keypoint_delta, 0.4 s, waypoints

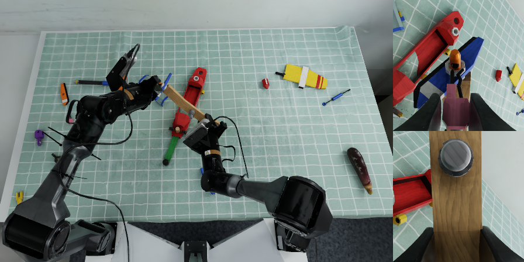R 29 784 338, -11 29 95, 64 -71 29, 30. L -115 660 372, 42 70 58, 66 -67 32, 19. Camera 928, 0 93 36, 100 0 0

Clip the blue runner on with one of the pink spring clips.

R500500500508490504492509496 L500498500497503500505494504
